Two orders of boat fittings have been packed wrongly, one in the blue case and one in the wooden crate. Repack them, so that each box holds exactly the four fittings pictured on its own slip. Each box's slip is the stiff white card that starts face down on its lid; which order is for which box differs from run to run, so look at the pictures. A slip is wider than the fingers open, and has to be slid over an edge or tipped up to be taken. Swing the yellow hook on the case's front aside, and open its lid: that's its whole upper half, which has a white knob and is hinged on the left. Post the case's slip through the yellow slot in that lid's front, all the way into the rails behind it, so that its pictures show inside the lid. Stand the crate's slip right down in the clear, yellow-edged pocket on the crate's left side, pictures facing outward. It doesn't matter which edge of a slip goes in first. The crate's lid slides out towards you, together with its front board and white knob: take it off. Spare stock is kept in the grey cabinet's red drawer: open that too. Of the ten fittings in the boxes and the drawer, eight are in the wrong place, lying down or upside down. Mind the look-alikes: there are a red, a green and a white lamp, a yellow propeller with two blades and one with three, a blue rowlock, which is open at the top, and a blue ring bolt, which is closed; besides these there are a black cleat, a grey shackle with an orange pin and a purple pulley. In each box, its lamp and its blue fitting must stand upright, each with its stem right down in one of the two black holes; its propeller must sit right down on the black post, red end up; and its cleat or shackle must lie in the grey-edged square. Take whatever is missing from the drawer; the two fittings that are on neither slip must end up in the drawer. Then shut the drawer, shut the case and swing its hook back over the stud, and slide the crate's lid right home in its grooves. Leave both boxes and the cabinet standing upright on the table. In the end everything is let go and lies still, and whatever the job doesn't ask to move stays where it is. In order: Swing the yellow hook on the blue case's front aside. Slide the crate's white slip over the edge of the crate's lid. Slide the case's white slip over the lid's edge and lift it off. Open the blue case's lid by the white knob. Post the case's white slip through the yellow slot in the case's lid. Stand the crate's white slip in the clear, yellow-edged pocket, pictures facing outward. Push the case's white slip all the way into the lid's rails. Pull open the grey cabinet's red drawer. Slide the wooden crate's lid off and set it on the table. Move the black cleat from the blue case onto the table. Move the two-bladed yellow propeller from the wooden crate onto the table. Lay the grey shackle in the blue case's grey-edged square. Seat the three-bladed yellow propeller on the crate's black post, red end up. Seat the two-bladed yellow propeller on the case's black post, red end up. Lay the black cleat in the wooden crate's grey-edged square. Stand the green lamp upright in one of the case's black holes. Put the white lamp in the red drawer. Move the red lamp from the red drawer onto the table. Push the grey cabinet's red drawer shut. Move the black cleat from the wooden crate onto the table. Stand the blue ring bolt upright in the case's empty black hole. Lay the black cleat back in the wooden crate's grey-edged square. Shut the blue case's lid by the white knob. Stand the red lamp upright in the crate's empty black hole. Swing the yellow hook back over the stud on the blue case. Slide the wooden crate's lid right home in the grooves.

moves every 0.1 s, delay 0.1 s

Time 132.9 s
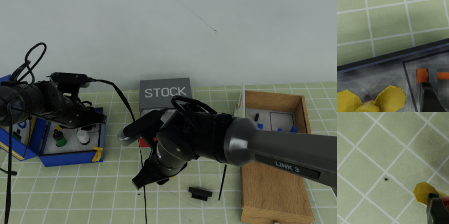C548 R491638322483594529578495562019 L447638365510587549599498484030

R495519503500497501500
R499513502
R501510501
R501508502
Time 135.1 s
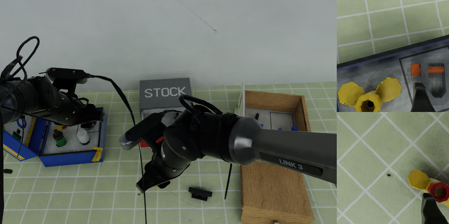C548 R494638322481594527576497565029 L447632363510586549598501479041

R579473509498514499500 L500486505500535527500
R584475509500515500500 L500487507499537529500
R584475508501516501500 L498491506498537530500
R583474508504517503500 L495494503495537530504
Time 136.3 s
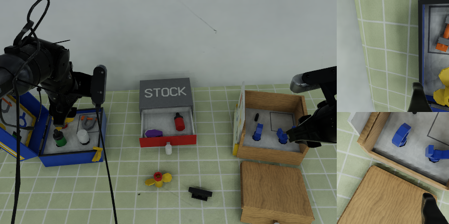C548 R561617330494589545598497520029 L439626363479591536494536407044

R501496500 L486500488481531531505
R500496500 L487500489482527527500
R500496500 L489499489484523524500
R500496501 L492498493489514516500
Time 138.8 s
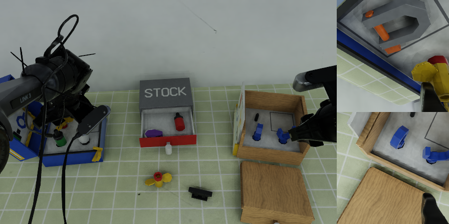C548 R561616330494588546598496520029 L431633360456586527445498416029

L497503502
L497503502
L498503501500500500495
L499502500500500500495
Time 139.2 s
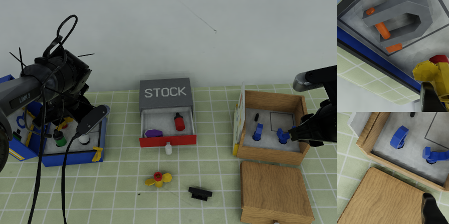C548 R561616330494588546598496520029 L430633360456586528445499416027

L499501500500500500492
L500500500500500500492
L500500500500500500492
L500500500500500500492
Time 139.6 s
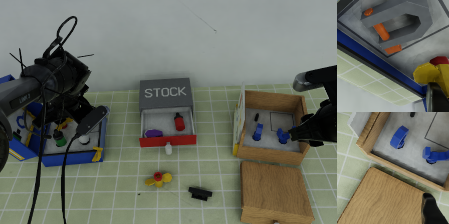C548 R561616330494588546598496520029 L430634360456586528445499416018

L500500500500500500495
L500500500500500500495
L500490500500500500506
L500480500
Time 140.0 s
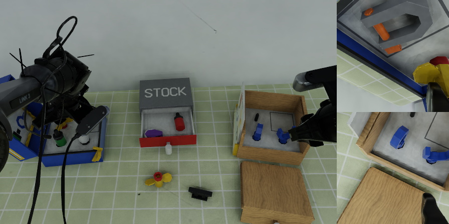C548 R561616330494588546598496520029 L430634360456586528445499416018

L500469500
L501461499
L501460499
L501462499
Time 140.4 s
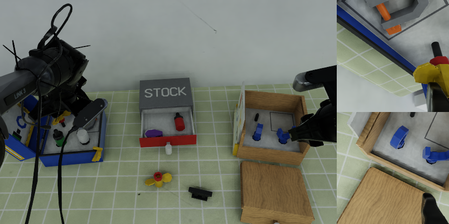C548 R561616330494588546598496520029 L430627361456585528445499416018

L501475498
L501485497
L501492497
L501493498
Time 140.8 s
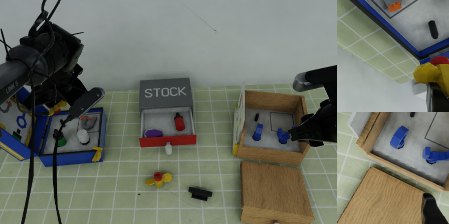C548 R561616330494588546598496520029 L430620361456585528445499416018

L501493498
L501494499
L501495500
L501498500
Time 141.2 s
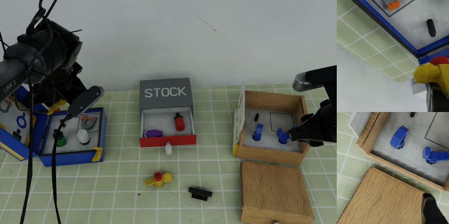C548 R561616330494588546598496520029 L430619361456585528445499416018

hold
hold
hold
R489496505496507511500 L518500498501499489500
R479493510492513522500 L536499496502498478500
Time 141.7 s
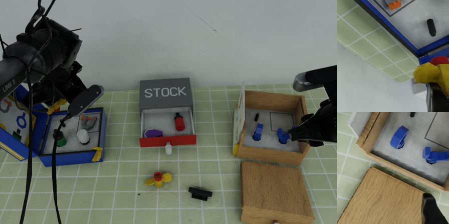C548 R561616330493588546598497520029 L431619361457586528446500416018

R467488515487518532500 L558498494503496465500
R462488517483519538500 L570495494503495458500
R459487517480518540500 L577493494502494455500
R458485518479516542500 L579492494500493454500
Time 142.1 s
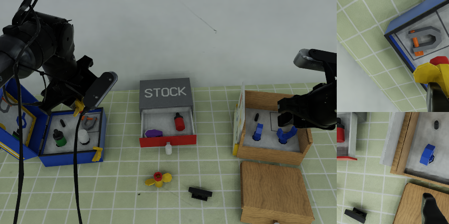C548 R550611335472588539595530499029 L448617358489596528454520413018

R458482519479513542500 L578491493497492454500
R458480519479511543500 L577490492495491454500
R460477519478508544500 L574487491493490454500
R461474519478506545500 L572484492491489455500
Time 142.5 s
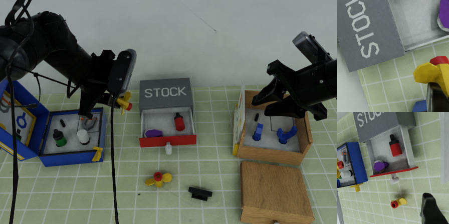C548 R539605341444578529575562476029 L471614355530592525474533410018

R466475517481504541500 L569482492488489456500
R471476515484502536500 L568480492485489457500
R482483510490500523500 L566481491482489457500
R491489505495499513500 L566484490480489458500
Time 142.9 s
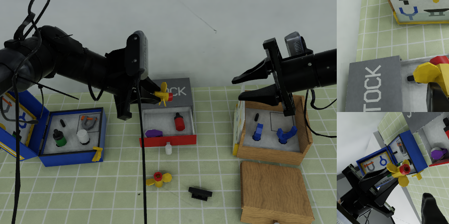C548 R527597349416550520537580453029 L496605352572566521504527404018

R497493502499499506500 L556488492481490464500
R499495501500499504500 L546491495482490470500
R499496501500499503500 L528496498488493482500
R499497501500499503500 L514502500493496491500
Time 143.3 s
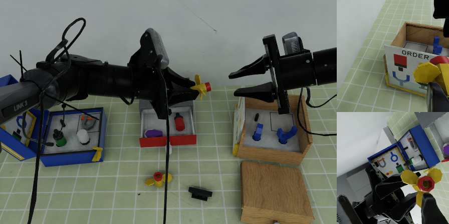C548 R526595349413546519532581451029 L512600350589540520520505402018

R499497500 L505505501497498498500
R499498500 L502507501
L502508500
L502508500
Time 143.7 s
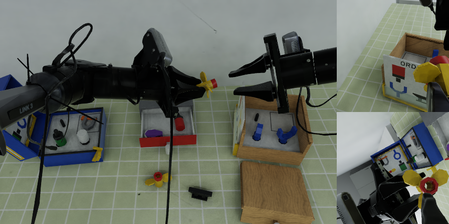C548 R526594350412544518531582451029 L515598350591534522523500403018

L502507500
L501505500
L501502500
hold
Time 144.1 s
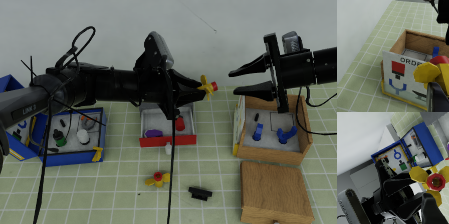C548 R526594350412544518531582451029 L515600350591535522524499403018

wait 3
R494504502499500499500
R488507505499501498500
R483509506
R479511506
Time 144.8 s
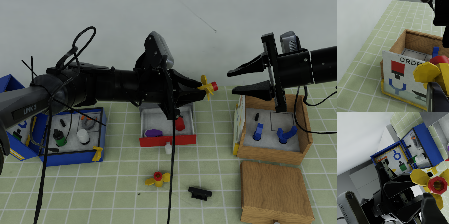C548 R524595350412544518531582451029 L516600350591535522524499403018

R479511506
R480509507
R487506506
R493503504
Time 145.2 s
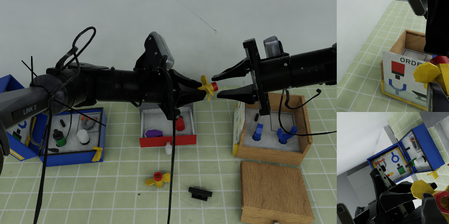C548 R518598352413545518532581451029 L516600350591535522524499403018

R497501502
R499500502
R499500502
R499500502
hold
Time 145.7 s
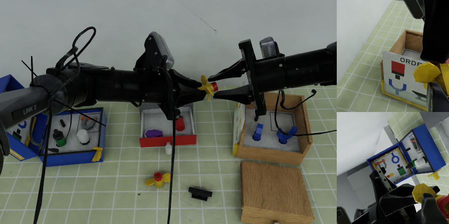C548 R517599352413545518532581451029 L516600350591535522524499403018

hold
R499500500499500500495
R499500500500500500495
R499500499500500500492
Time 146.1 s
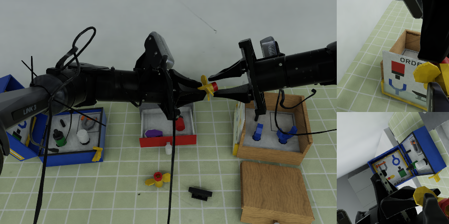C548 R517599353413546519531581450025 L516600350591535522524499403018

R500501499500500500492
R500501499500500499492
R500500499500500500492
R500500499500500500495
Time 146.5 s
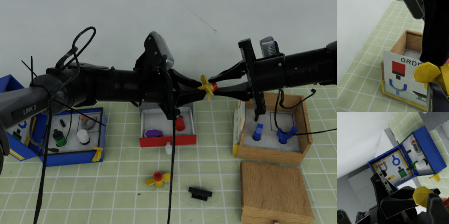C548 R517599353413546519531581450019 L516600350591535522524499403018

R500500499500500500495
R500500499500500500506
hold
hold
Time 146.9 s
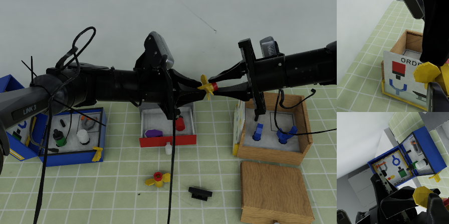C548 R517599353413546519531581450019 L516600350591535522524499403018

hold
L500500500500500500514
L500500500500500500511
L489496497500500500505
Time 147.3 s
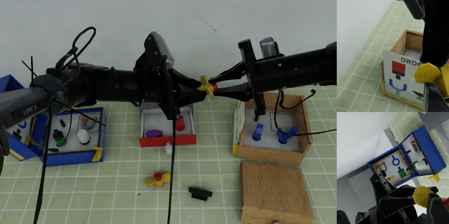C548 R517599353413546519531581450019 L516600350591535522524499403026

L478492494
L471489491
L467486492
L477490494
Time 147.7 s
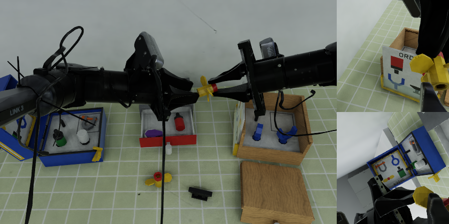C548 R517600353413546519532580450019 L510598348591535522524498403029

L488494496
L495497497
L497498497
L497497498
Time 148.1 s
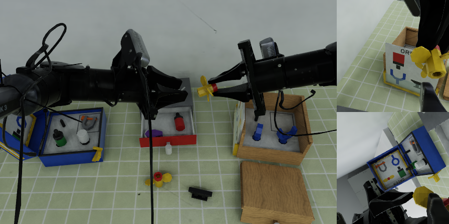C548 R517599353413546519532581450019 L506597348591535522525498403029

L498497498
L499497498
L499498499
hold
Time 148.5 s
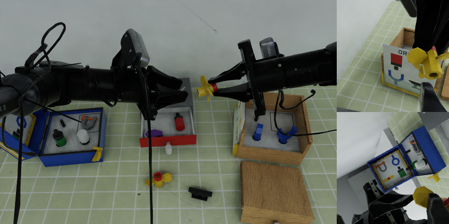C548 R517599353413546519532581450019 L506596347591535522524498403029

hold
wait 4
R499509512506500498500 L495514492491497508500
R499518524513501496500 L491527483483494517500
R502520521522496490500 L485540476476488525507
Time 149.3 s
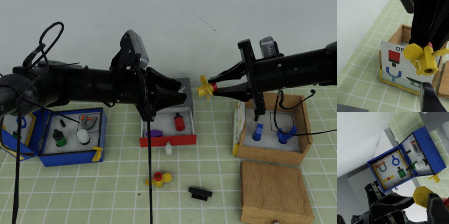C548 R517599353413546519532581451019 L506597346591536521524497403029

R505520512527491484500 L482548474474484530507
R507513497528485481500 L480552472476480533509
R509508487527482480500 L478553473480477534506
R511503482524481480500 L477553474487476534508
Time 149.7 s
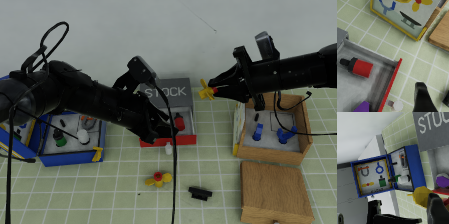C548 R518605356418551525548586481019 L499613335568571517543479412039

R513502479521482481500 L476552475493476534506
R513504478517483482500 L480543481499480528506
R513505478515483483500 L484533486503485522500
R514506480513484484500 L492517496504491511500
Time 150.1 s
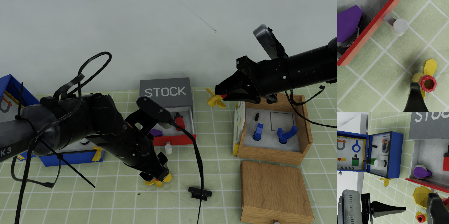C548 R521605349424561523564576513019 L492631325532593518568490427048

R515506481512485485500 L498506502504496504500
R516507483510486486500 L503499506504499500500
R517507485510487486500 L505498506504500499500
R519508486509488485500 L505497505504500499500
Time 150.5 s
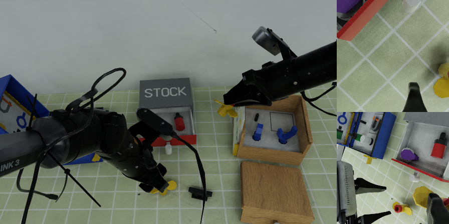C548 R525605344429567521570564532019 L489634323524595520572496431049

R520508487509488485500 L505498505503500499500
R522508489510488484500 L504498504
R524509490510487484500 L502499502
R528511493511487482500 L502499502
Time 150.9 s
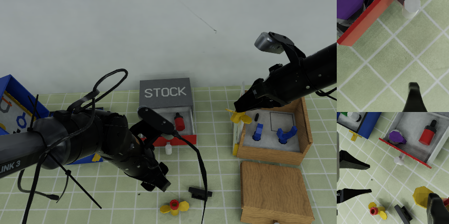C548 R531606340438576520573546551019 L490634324525594522572497431049

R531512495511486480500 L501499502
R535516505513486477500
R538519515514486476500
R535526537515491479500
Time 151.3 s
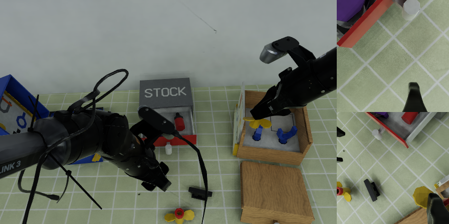C548 R541610339451584522570523568019 L491634324525594522572497431049

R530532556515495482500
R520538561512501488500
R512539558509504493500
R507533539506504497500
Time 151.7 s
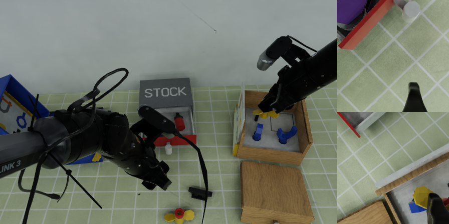C548 R548620353463588531567501574019 L491633325525594523572498431049

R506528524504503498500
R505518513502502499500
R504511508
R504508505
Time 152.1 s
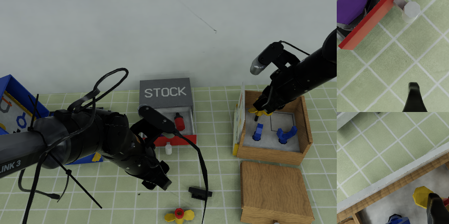C548 R549627360465587535568497573019 L491633325525594523572498431049

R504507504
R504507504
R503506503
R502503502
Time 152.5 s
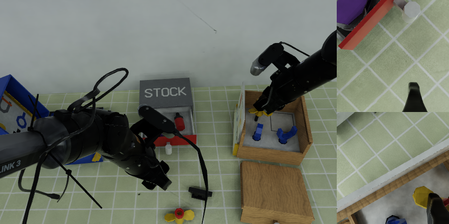C548 R549628361466587536569497573019 L491633325525594523572498431049

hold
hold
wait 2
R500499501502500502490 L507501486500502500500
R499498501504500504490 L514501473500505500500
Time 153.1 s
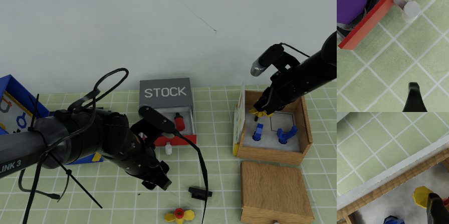C548 R550629361466587536569497572019 L491633324525594523572498431049

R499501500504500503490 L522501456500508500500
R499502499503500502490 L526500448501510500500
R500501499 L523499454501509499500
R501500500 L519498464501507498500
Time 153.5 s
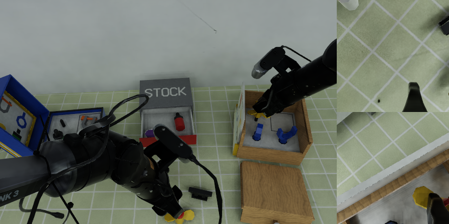C548 R549630362463585538570498572019 L498634311526595519565497424049

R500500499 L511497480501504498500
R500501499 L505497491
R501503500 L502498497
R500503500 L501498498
